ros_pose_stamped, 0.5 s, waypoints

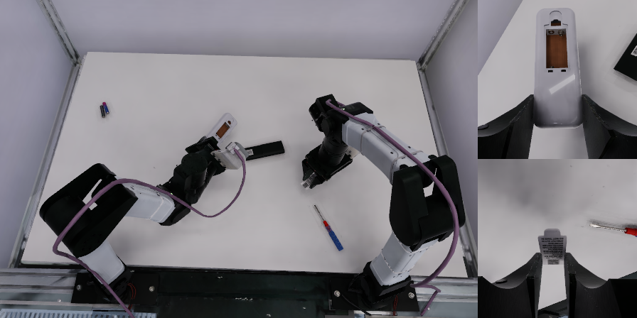R 270 -169 72, 2 1 -100, -80 -60 -2, 24. L 358 96 86, 91 -34 -24, -41 -62 -67, 46. Camera -163 6 945, 49 1 -87, 2 -100 0
right_pose: {position: {x: 0.2698, y: -0.1689, z: 0.0715}, orientation: {x: -0.895, y: 0.446, z: -0.005, w: 0.011}}
right_gripper: {position: 0.0239}
left_pose: {position: {x: 0.3580, y: 0.0960, z: 0.0857}, orientation: {x: -0.668, y: 0.420, z: -0.601, w: 0.126}}
left_gripper: {position: 0.0464}

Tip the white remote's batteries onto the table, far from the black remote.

right_pose: {position: {x: 0.2696, y: -0.1687, z: 0.0715}, orientation: {x: -0.895, y: 0.446, z: -0.004, w: 0.011}}
right_gripper: {position: 0.0118}
left_pose: {position: {x: 0.3044, y: 0.0340, z: 0.0935}, orientation: {x: -0.671, y: 0.385, z: -0.632, w: -0.041}}
left_gripper: {position: 0.0306}
